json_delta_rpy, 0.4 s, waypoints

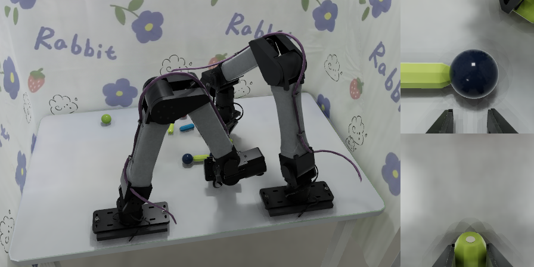R 298 -86 17, -2 -1 -100, 63 -77 0, 18. L 170 -36 21, 81 1 -58, 0 -100 -2, 22. Camera -660 162 864, 75 -13 -65, -17 -99 0

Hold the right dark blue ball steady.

{"right": {"position": {"x": 4.2, "y": 14.6, "z": 24.1}, "rotation": {"roll": 0.6, "pitch": -0.8, "yaw": -23.1}, "grip": 0.04}, "left": {"position": {"x": 3.5, "y": -1.7, "z": 0.1}, "grip": 0.24}}
